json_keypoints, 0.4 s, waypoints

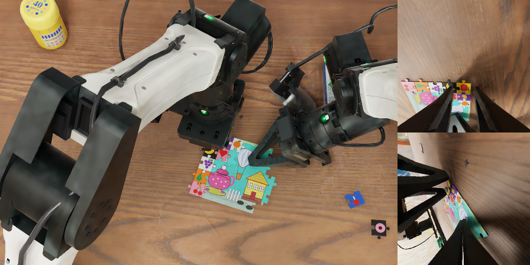R 329 -21 12, -20 80 -57, 11 -56 -82, 0. L 360 44 19, -3 0 -100, 96 -27 -3, 31. Camera 5 1 850, 39 7 -92, 6 -100 -5
{"right": {"points": [352.9, -117.1, 79.9, 328.4, -15.5, 20.0, 330.5, -26.7, 3.6]}, "left": {"points": [363.7, 43.3, 138.5, 384.9, 36.9, 17.9, 336.0, 50.6, 19.2]}}

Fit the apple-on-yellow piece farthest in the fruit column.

{"right": {"points": [346.0, -121.6, 63.5, 320.4, -27.3, -6.8, 322.1, -40.2, -21.9]}, "left": {"points": [365.0, 44.4, 151.3, 395.7, 37.5, 32.8, 347.7, 51.1, 30.1]}}
